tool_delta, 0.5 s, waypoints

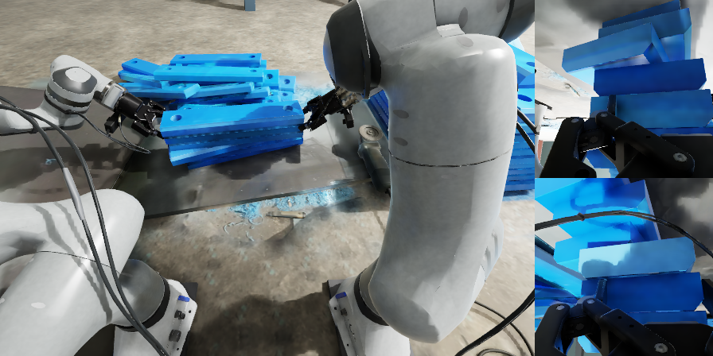R 123 516 709, -77 64 6, -8 -1 -100, 88. L -357 518 661, 76 65 -6, 8 0 100, 88. Camera 658, 0 77 64, 100 -1 0

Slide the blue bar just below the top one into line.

R504495496500500499500 L490500507498499499500
